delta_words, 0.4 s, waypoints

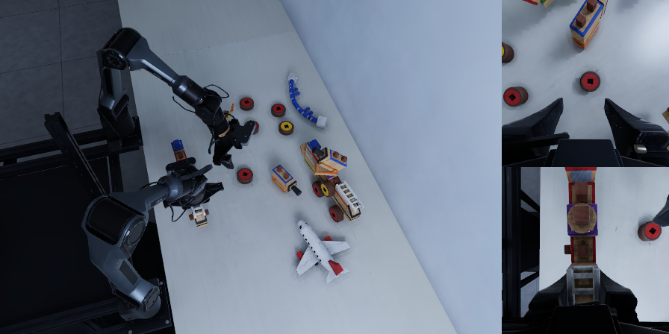R -160 1038 582, -8 96 27, 94 -2 33, 31. L -52 1041 743, 28 96 -7, -31 2 -95, 72. Camera 1129, 0 83 56, 100 0 0

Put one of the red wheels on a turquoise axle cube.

R right 10 up 15 away 5 tipaway 2 cw 2 tipright 2 close 13 L right 23 down 35 near 22 tipnear 1 ccw 3 tipleft 2 open 1
